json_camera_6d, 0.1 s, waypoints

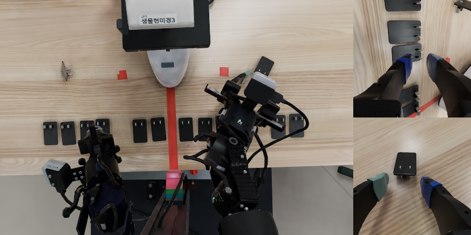R 165 -76 688, 42 -70 58, 88 48 -6, 40. L -163 34 678, -28 -54 79, -4 -82 -57, 18. Camera 714, -3 -5 -100
{"right": {"position": [0.165, -0.076, 0.688], "rotation": [0.230, -0.531, -0.815, 0.875, 0.479, -0.065], "gripper": 0.040}, "left": {"position": [-0.163, 0.034, 0.678], "rotation": [-0.958, 0.197, -0.207, -0.044, -0.818, -0.574], "gripper": 0.018}}

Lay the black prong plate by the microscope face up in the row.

{"right": {"position": [0.176, -0.096, 0.698], "rotation": [0.239, -0.518, -0.822, 0.870, 0.489, -0.056], "gripper": 0.041}, "left": {"position": [-0.158, 0.038, 0.663], "rotation": [-0.962, 0.134, -0.238, 0.020, -0.833, -0.553], "gripper": 0.019}}
